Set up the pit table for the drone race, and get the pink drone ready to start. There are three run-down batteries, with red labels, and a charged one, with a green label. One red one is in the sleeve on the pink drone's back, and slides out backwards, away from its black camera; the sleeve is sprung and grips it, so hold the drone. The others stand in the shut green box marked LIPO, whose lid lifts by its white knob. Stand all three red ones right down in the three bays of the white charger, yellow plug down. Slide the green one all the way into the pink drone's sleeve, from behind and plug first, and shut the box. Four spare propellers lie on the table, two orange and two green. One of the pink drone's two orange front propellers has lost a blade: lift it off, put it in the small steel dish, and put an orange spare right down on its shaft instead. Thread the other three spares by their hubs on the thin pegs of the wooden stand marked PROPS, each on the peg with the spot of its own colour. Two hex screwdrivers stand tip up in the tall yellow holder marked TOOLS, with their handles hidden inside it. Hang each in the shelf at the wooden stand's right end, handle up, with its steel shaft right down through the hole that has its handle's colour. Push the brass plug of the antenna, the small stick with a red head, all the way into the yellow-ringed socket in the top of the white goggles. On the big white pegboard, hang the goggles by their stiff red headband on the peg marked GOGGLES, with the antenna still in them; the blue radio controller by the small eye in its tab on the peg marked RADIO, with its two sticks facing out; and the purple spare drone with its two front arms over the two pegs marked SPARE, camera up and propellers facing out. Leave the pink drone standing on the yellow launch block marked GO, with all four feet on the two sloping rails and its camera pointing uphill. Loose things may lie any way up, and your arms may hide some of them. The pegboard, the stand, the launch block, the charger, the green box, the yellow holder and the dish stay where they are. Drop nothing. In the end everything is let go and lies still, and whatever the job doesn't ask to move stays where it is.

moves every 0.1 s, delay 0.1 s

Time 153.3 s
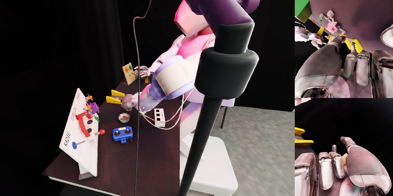C534 R471606512430466437551414490030e578560562 L470633435500577564400502498031e522546349

R499500487516494506500e499505498 L505500510502504500500
R499499487515493507500e500506498 L504500510502504500500
R499501488515493507500 L504500510502504499500
R499501487515494507500 L505501510502504499500
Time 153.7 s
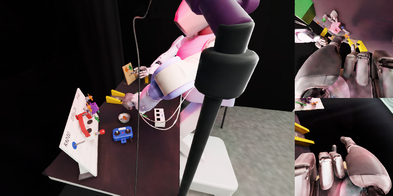C534 R471606507440476423561425476030e576561561 L472633439505575566400503504033e521548350

R499501487515494507500 L505500510502504500500
R500501487515494507500 L505500509501504500500
R500500487514494507500 L505500510501504500505
R500500487514494508500 L505501510502504500505
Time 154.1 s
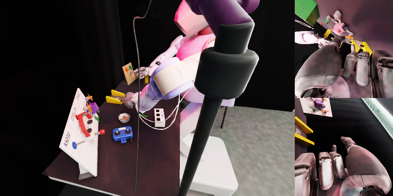C534 R471606501450488414571438467030e574561561 L474633443508573568400502510035e520549352

R500501493508497505500e501506498 L503501506501503500500
R500501493508497504500e502507498 L502500506501502500500
R501502490511495506500 L503500508502503500500
R500501488512494508505 L505500509502504499500
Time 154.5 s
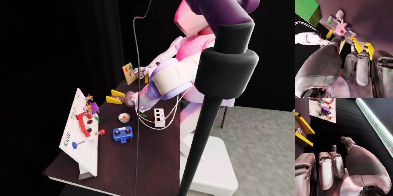C534 R471606497457498410579451463030e573562560 L475633446511571569401502514037e519550354

R501502487513494508505 L505500510502504499500
R502502487512494508500 L505500510502504500500
R502502487511494508500 L505501510502504500500
R501501490508495506500 L503501508501503500500
